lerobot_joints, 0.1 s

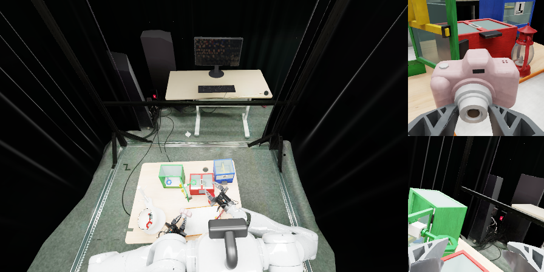R joints -78 -44 25 -117 17 -5 -28, 380 32 238, 77 64 -2, 63 -74 25, 55. L joints 110 -15 -30 -108 -31 -41 29, 243 210 86, 83 -45 -33, -48 -88 0, 25. Camera -57 72 1274, 64 -1 -77, -3 -100 -1
{"right_j1.pos": -78.4, "right_j2.pos": -43.6, "right_j3.pos": 25.1, "right_j4.pos": -117.1, "right_j5.pos": 16.9, "right_j6.pos": -5.0, "right_j7.pos": -27.5, "right_grip.pos": 69, "left_j1.pos": 110.0, "left_j2.pos": -15.1, "left_j3.pos": -29.9, "left_j4.pos": -107.7, "left_j5.pos": -31.1, "left_j6.pos": -40.7, "left_j7.pos": 28.6, "left_grip.pos": 32}

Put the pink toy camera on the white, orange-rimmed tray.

{"right_j1.pos": -78.4, "right_j2.pos": -43.6, "right_j3.pos": 25.1, "right_j4.pos": -117.1, "right_j5.pos": 16.9, "right_j6.pos": -5.0, "right_j7.pos": -27.5, "right_grip.pos": 70, "left_j1.pos": 112.3, "left_j2.pos": -19.3, "left_j3.pos": -31.3, "left_j4.pos": -106.4, "left_j5.pos": -26.8, "left_j6.pos": -38.8, "left_j7.pos": 28.7, "left_grip.pos": 0}
